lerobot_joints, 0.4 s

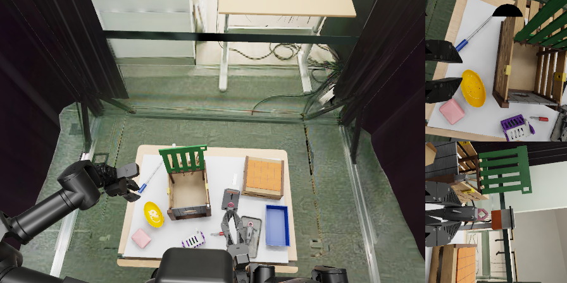R joints -15 -47 94 -105 -17 -37 -73, 318 -103 159, 97 19 -11, 18 -98 -10, 28. L joints -82 79 -90 -122 30 52 -54, 387 287 203, 7 -25 -97, -97 -26 0, 27. Camera 65 -44 1292, 47 2 -88, 4 -100 0
{"right_j1.pos": -15.3, "right_j2.pos": -46.9, "right_j3.pos": 94.3, "right_j4.pos": -104.6, "right_j5.pos": -16.9, "right_j6.pos": -37.1, "right_j7.pos": -73.0, "right_grip.pos": 26, "left_j1.pos": -81.8, "left_j2.pos": 79.0, "left_j3.pos": -89.8, "left_j4.pos": -122.2, "left_j5.pos": 30.1, "left_j6.pos": 52.0, "left_j7.pos": -53.5, "left_grip.pos": 25}

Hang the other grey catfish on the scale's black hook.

{"right_j1.pos": -16.8, "right_j2.pos": -46.1, "right_j3.pos": 93.4, "right_j4.pos": -102.2, "right_j5.pos": -20.0, "right_j6.pos": -38.3, "right_j7.pos": -70.3, "right_grip.pos": 0, "left_j1.pos": -81.8, "left_j2.pos": 79.0, "left_j3.pos": -89.8, "left_j4.pos": -122.2, "left_j5.pos": 30.1, "left_j6.pos": 52.0, "left_j7.pos": -53.5, "left_grip.pos": 24}
